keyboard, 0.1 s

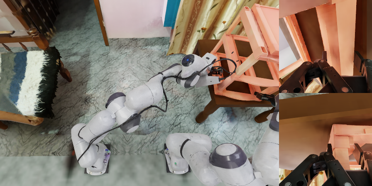R 737 803 446, -6 68 73, -99 -12 3, 42. L 495 790 580, 75 63 19, -66 71 24, 52. Camera 1232, -1 87 49, 100 1 0

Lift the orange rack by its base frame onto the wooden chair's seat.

R> x39 L> x38
